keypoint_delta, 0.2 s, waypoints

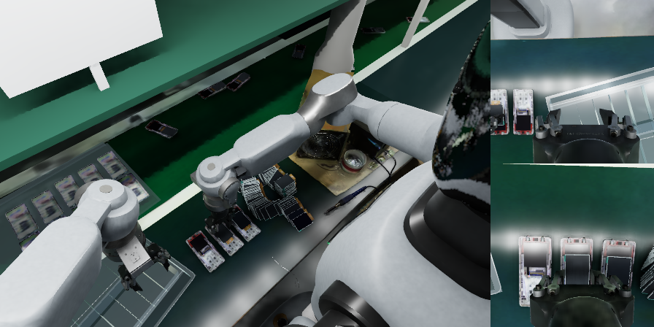R -70 875 412, 0 100 0, 73 0 68, 42. L -216 735 221, 6 100 -7, -76 0 -66, 67. Camera 901, 0 79 62, 100 0 0

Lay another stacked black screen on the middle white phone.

R500500498504500503497501497 L500500500
